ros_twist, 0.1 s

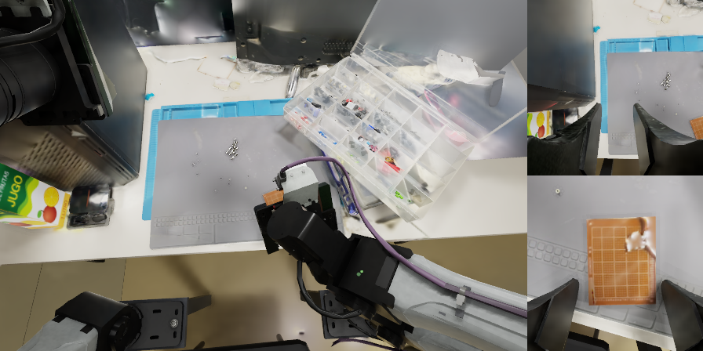R 183 -78 18, 70 21 -69, 30 -95 2, 87. L 278 181 302, 83 3 -56, 2 -100 -3, 33. Camera 56 -5 543, 39 -4 -92, -5 -100 3

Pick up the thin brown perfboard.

right_twist: {linear: {x: 0.000, y: 0.000, z: 0.000}, angular: {x: 0.00, y: 0.00, z: 0.00}}
right_gripper: {position: 0.047}
left_twist: {linear: {x: 0.000, y: 0.000, z: 0.000}, angular: {x: 0.00, y: 0.00, z: 0.00}}
left_gripper: {position: 0.032}
